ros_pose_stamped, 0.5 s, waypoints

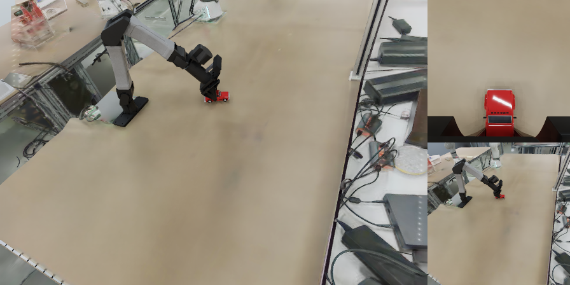R 351 192 19, 56 23 -79, 39 -92 1, 39. Camera 855 -611 749, -39 55 -74, 89 43 -15
pose: {position: {x: 0.3509, y: 0.1922, z: 0.0194}, orientation: {x: -0.928, y: -0.191, z: -0.315, w: 0.060}}
gripper: {position: 0.0389}

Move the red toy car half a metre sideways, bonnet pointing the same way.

pose: {position: {x: 0.3583, y: 0.1958, z: 0.0260}, orientation: {x: -0.925, y: -0.190, z: -0.324, w: 0.064}}
gripper: {position: 0.0000}
